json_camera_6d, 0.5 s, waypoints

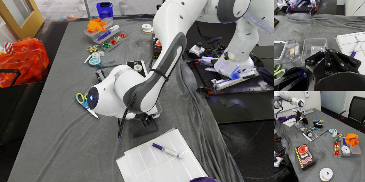R 74 113 687, 60 27 75, 26 83 -50, 3. Camera 679, 0 -61 -79
{"arm": {"position": [0.074, 0.113, 0.687], "rotation": [0.755, -0.496, -0.429, 0.256, 0.826, -0.502], "gripper": 0.003}}

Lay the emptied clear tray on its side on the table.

{"arm": {"position": [0.076, 0.097, 0.667], "rotation": [0.754, -0.493, -0.434, 0.260, 0.831, -0.492], "gripper": 0.000}}
